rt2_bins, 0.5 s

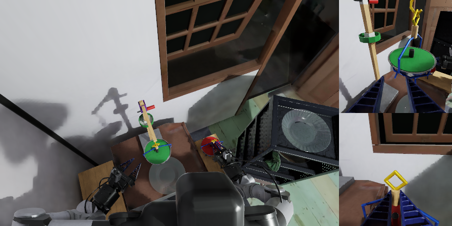R 443 -210 156, 90 44 0, 44 -90 0, 15. L 288 224 377, 79 -60 -13, -61 -79 1, 40. Camera 48 59 1342, 46 -1 -89, -4 -100 -1

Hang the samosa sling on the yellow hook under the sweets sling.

0 125 133 147 127 127 128 255 125 152 86 142 146 159 155
